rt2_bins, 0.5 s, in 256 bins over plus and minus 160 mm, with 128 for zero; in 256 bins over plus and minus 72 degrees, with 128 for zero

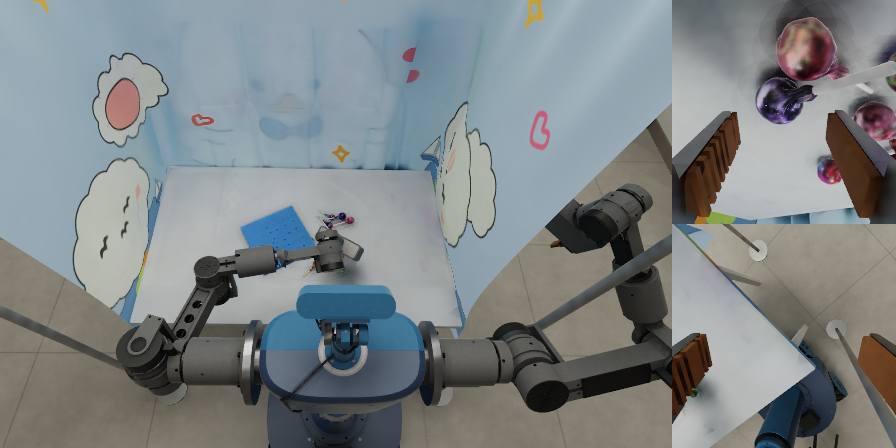R 300 -494 382, 30 1 -95, -67 -71 -22, 68. L 423 -29 51, 35 -21 -91, 51 86 0, 40. Camera -174 26 1229, 50 -2 -86, 0 -100 2

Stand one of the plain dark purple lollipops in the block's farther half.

0 128 128 128 128 128 128 0 133 124 113 128 128 139 102
